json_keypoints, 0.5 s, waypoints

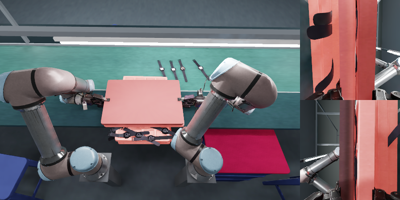R 398 -197 108, -1 100 0, 1 0 -100, 49. L 389 264 107, -11 -99 0, 0 0 100, 46. Camera -178 -6 1056, 53 0 -85, 1 -100 1
{"right": {"points": [399.2, -317.0, 108.1, 398.1, -197.0, 142.3, 398.6, -197.1, 73.6]}, "left": {"points": [401.8, 383.4, 107.1, 388.8, 263.9, 139.8, 388.7, 264.2, 73.3]}}

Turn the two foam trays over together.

{"right": {"points": [379.5, -279.4, 152.2, 377.9, -159.3, 165.6, 376.3, -159.5, 137.0]}, "left": {"points": [368.0, 420.7, 146.7, 365.9, 300.8, 160.5, 364.5, 300.7, 134.7]}}
